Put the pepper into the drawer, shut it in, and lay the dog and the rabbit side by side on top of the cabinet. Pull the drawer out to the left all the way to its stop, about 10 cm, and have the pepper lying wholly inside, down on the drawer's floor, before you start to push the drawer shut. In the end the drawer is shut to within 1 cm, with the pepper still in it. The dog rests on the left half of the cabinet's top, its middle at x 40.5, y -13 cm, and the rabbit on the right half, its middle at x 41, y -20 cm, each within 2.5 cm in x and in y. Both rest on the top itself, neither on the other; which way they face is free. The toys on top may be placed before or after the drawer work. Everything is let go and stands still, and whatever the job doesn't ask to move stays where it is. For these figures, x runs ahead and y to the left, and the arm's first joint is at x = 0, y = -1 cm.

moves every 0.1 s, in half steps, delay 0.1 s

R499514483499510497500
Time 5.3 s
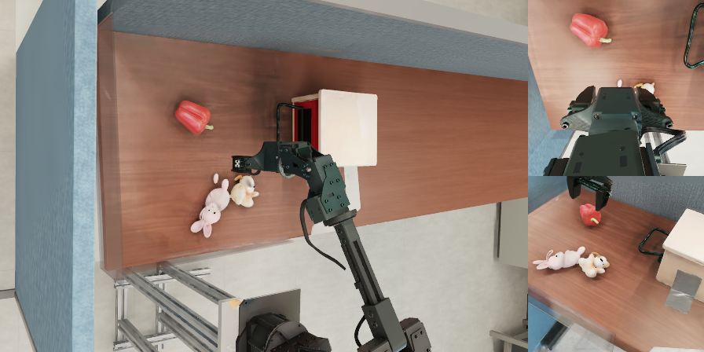C624 R602661249491599507400491496053

R491534461497520498500
R490544444497526498500
R486548435498528496500
R488538448498520496500
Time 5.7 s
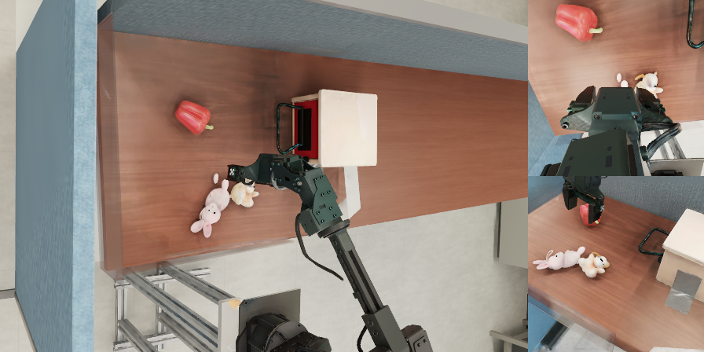C624 R602667242494600508401493512053

R488534455497518498500
R490534459498522499500
R490534459497518498500
R491528469497512498500
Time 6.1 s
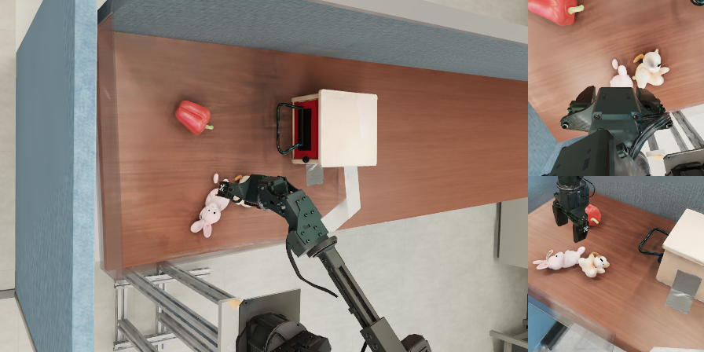C624 R601673233497600507404495527053

R491526476498512499500
R493526481498512499500
R494524482498508499500
R493522484498506499500
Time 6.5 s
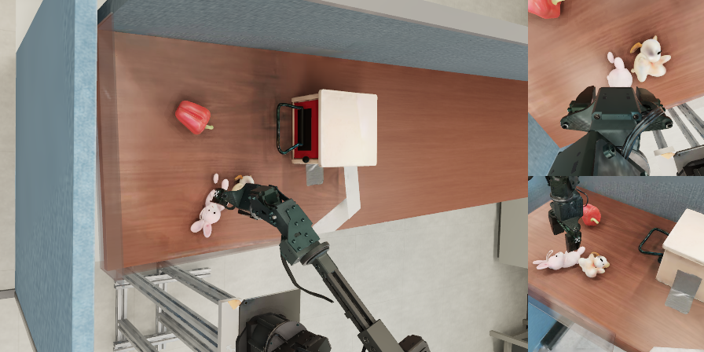C624 R601677230499600507406496535053

R495522485498508499500
R495522485498508499500
R495522485498508499500
R494520487498506499500
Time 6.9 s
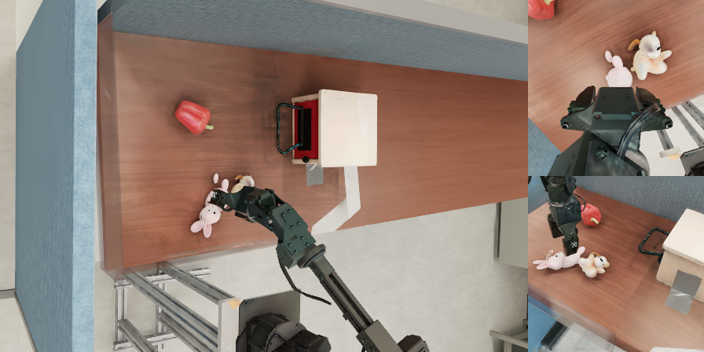C624 R600679229500600509408496540053

R496514488
R495510490
R495510492
R495510492
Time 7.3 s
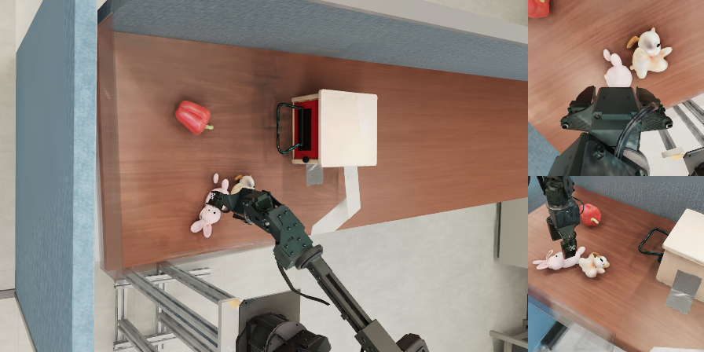C624 R600680228500600509409497541053

R495508492
R496510491
R497508493
R498504496
hold
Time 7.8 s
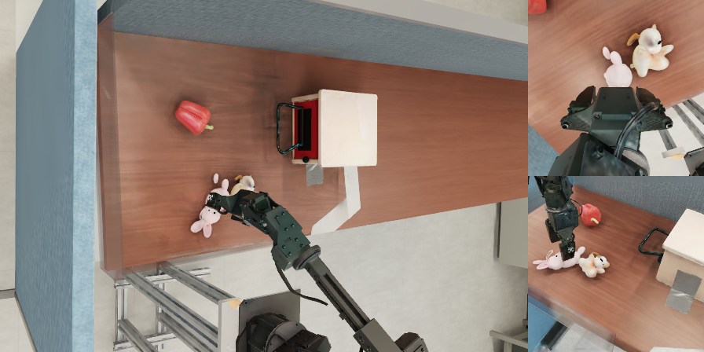C624 R600681227501600508409497541053

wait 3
R500520500
R501542498
R500552496
R501552494
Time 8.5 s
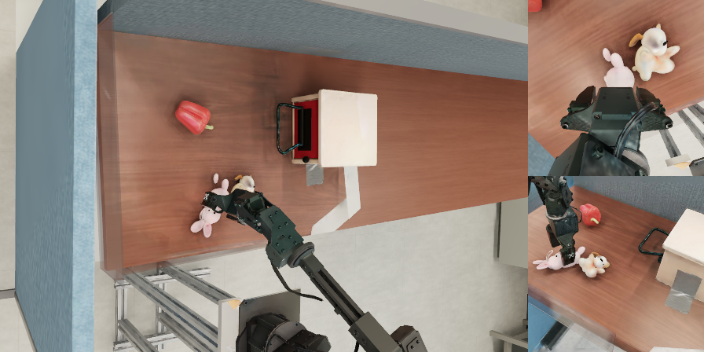C624 R599686228500600509409497541053

R502534497
R500518496
R500506500497500501460
R500500500500500500460
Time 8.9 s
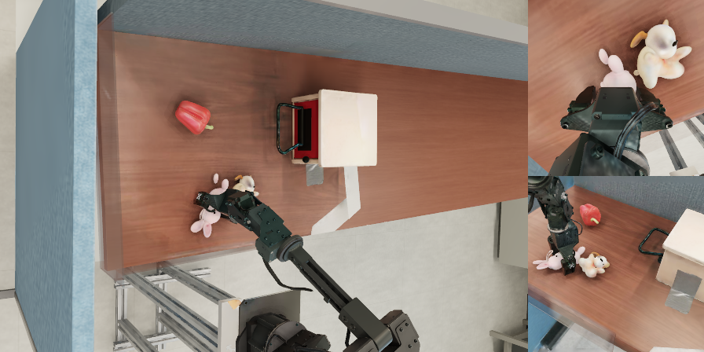C624 R600692227501600508409498541047

R502500501500500500460
R501500503500498500470
R499500502500498500470
R500498500500500500470
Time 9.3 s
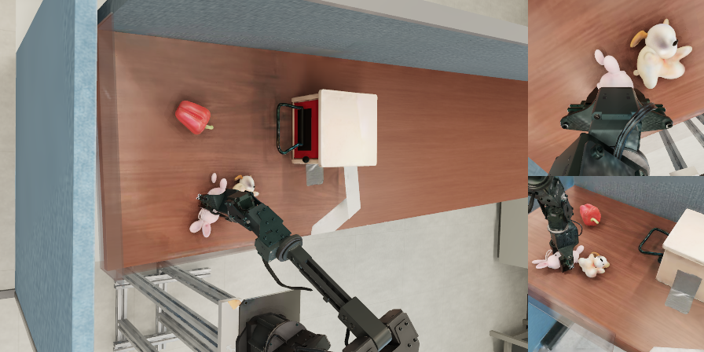C624 R600692227501600507409498541031

R502484501
R501470503
R500450500
R501434503
R500434504
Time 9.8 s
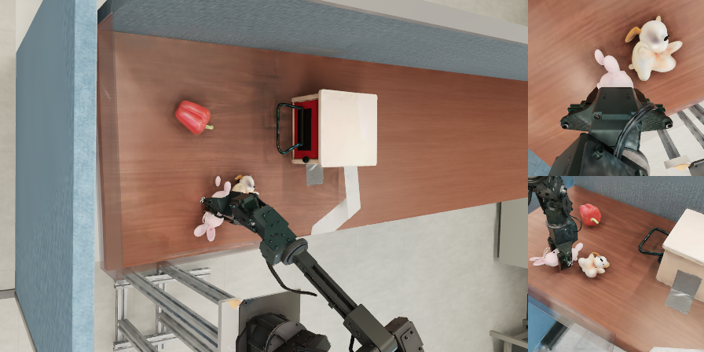C624 R600687225502600504409500541031

R497440508
R500464504
R498484503
R499494502
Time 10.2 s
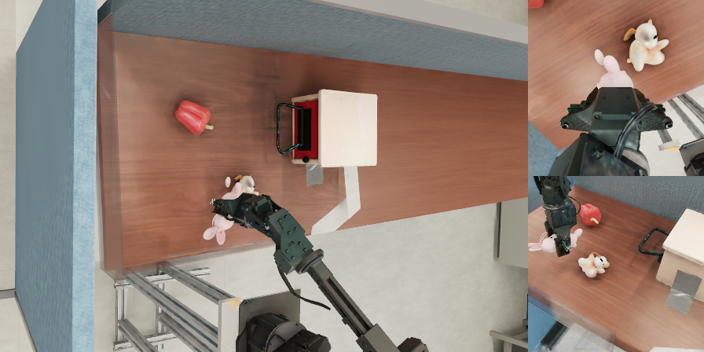C624 R600679226501600506409499541031

R499496502
R501494503
R501494503
R499496502
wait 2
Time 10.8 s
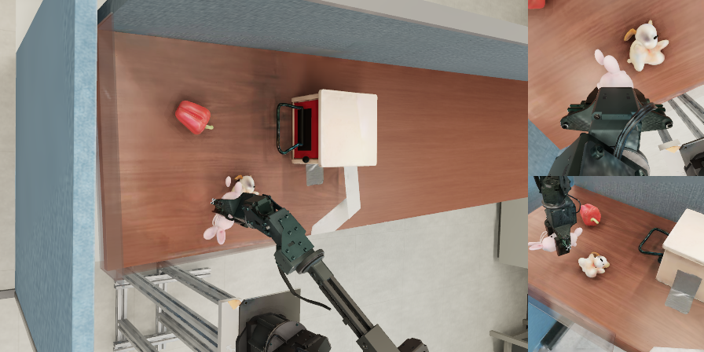C624 R600678226501600506409499541031

hold
R516490508500496500490
R534478517500492500490
R549468528502490501490
R560464532502492501490
R560464532500494500490
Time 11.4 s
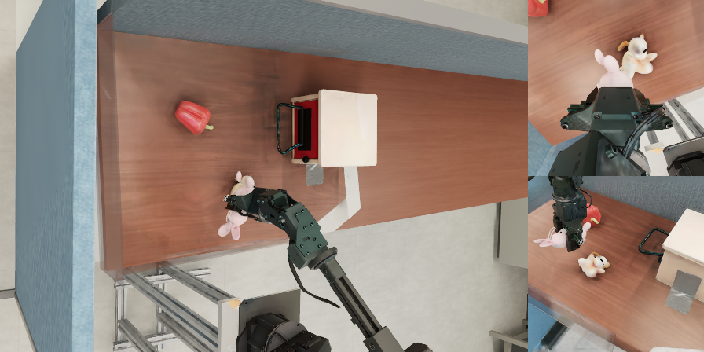C624 R606674229501600505406499533031

R561464531500494500490
R563466532502492501490
R564466533502492501490
R541480521
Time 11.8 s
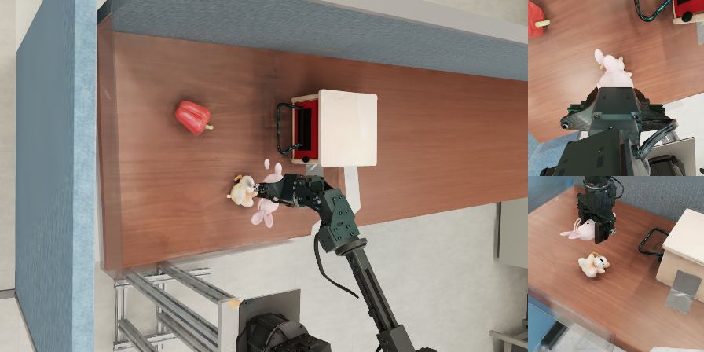C624 R618666235501600505403500525031

R541484521502498501490
R552484525500492500490
R566478534500492500490
R545492518
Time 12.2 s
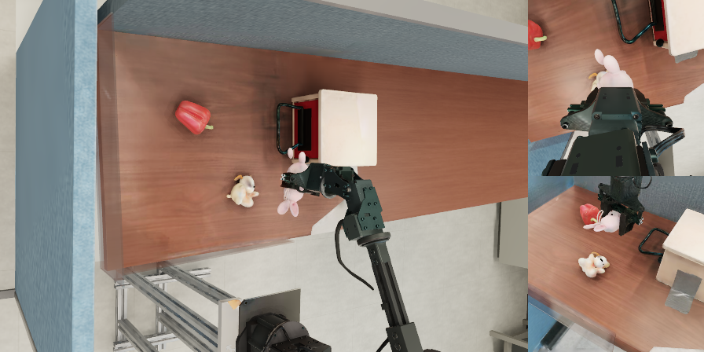C624 R627661240501600507402499519031

R545498518499496502490
R557496526499490502490
R571494534500492500490
R547500519
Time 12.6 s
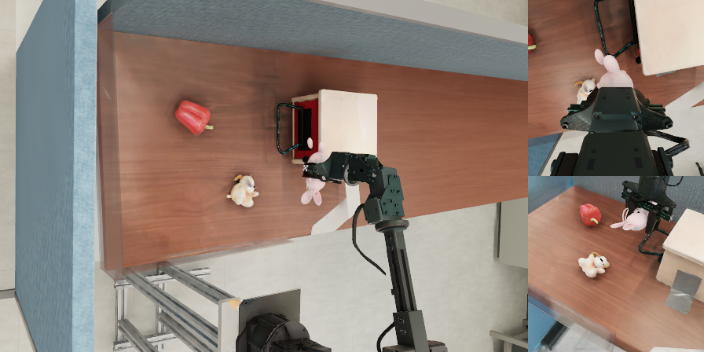C624 R637658245500600507401499512031

R545504518497498501490
R556502528497492501490
R571502534500490500490
R549506519
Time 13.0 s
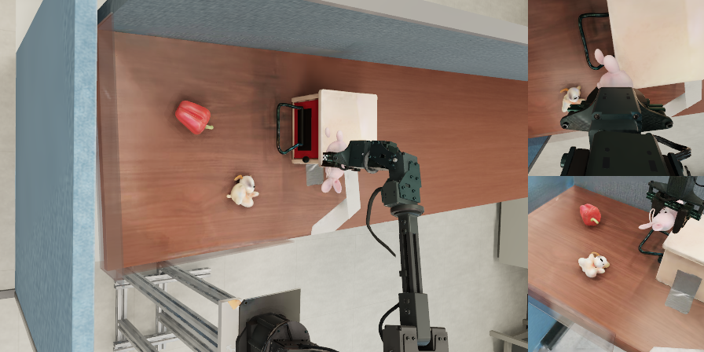C624 R647657251500600507400500506031

R546506517497498501490
R555504525496492502490
R568504535499490502490
R548510518
